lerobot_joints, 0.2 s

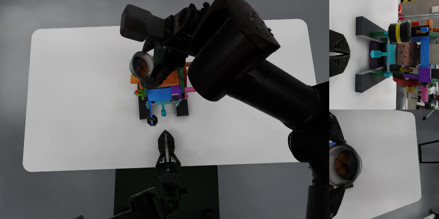R joints -79 -21 60 -98 -22 75 62, 499 53 301, 6 53 -85, 99 -10 0, 78. L joints -1 20 -72 -94 18 -11 72, 334 -4 26, 96 5 -29, 6 -100 0, 0. Camera 284 -8 867, 17 1 -99, -3 -100 -1
{"right_j1.pos": -79.2, "right_j2.pos": -20.8, "right_j3.pos": 60.3, "right_j4.pos": -97.7, "right_j5.pos": -22.0, "right_j6.pos": 74.8, "right_j7.pos": 61.8, "right_grip.pos": 82, "left_j1.pos": -1.1, "left_j2.pos": 19.7, "left_j3.pos": -71.7, "left_j4.pos": -93.9, "left_j5.pos": 18.5, "left_j6.pos": -10.9, "left_j7.pos": 71.9, "left_grip.pos": 0}

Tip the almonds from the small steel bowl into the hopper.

{"right_j1.pos": -79.2, "right_j2.pos": -20.9, "right_j3.pos": 60.1, "right_j4.pos": -97.8, "right_j5.pos": -21.9, "right_j6.pos": 74.8, "right_j7.pos": 61.8, "right_grip.pos": 67, "left_j1.pos": -1.1, "left_j2.pos": 19.7, "left_j3.pos": -71.7, "left_j4.pos": -93.9, "left_j5.pos": 18.5, "left_j6.pos": -10.9, "left_j7.pos": 71.9, "left_grip.pos": 0}
